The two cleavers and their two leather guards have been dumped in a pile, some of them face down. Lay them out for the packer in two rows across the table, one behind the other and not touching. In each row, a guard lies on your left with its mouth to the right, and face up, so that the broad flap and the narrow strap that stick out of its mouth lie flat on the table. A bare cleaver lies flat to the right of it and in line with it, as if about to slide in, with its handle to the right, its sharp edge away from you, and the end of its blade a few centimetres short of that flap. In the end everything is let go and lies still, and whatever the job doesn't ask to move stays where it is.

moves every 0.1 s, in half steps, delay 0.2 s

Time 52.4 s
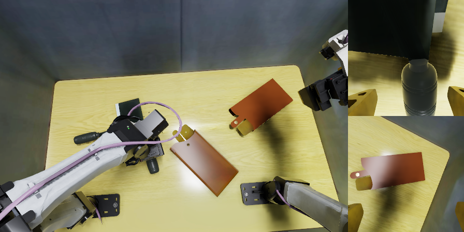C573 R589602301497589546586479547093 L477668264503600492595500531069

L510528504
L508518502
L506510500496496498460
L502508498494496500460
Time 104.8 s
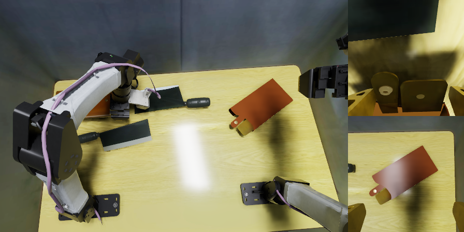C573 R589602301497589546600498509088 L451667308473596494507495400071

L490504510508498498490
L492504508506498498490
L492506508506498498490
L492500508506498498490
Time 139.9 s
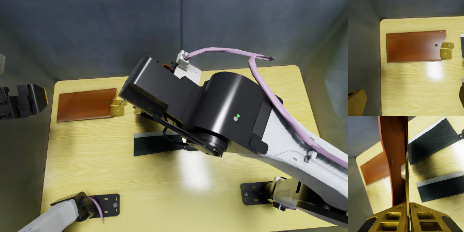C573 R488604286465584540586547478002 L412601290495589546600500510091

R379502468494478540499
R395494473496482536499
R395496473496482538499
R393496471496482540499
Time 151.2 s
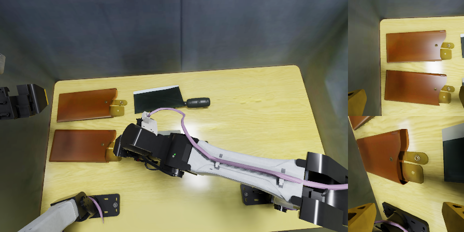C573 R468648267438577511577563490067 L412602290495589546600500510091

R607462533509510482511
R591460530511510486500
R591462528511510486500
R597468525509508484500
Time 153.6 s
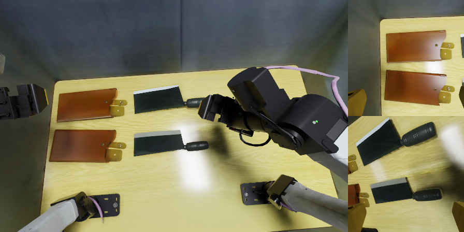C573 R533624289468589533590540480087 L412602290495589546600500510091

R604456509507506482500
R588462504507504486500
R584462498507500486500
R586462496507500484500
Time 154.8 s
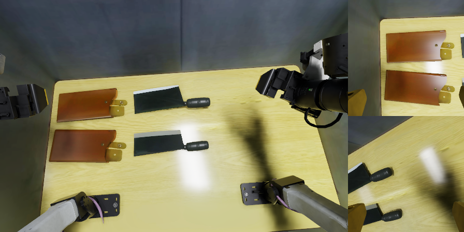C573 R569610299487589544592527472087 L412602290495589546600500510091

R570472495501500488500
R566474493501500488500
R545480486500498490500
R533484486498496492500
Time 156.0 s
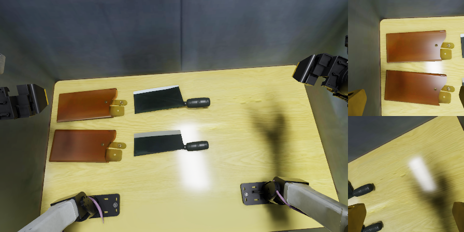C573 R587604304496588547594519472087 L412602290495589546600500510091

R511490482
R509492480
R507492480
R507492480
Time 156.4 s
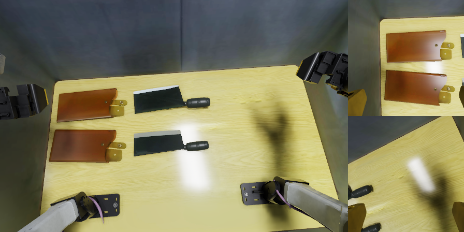C573 R588603304497588547594518472087 L412602290495589546600500510091

R507492480
R505492480
R505492480
R507492480
R507492480
R505492480
R505492480
R505492480
R505492480
R507492480
R507492482
R505492486
R503492488
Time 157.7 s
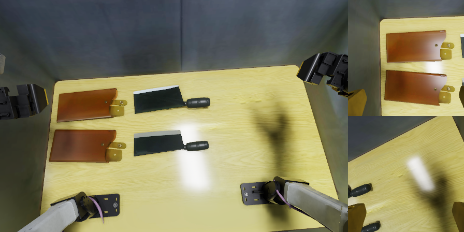C573 R589603303497589546594518471087 L412602290495589546600500510091

R502492490
R502492490
R502492490
R502492490
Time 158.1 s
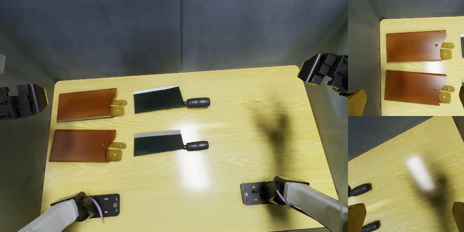C573 R589603303497589545594518471087 L412602290495589546600500510091

R502492490
R502492492
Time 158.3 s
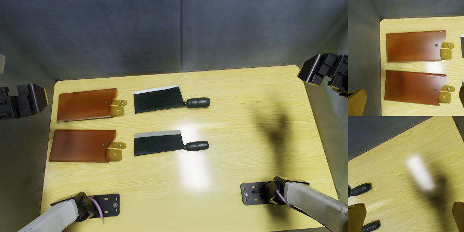C573 R589603303497589545594518471087 L412602290495589546600500510091

done
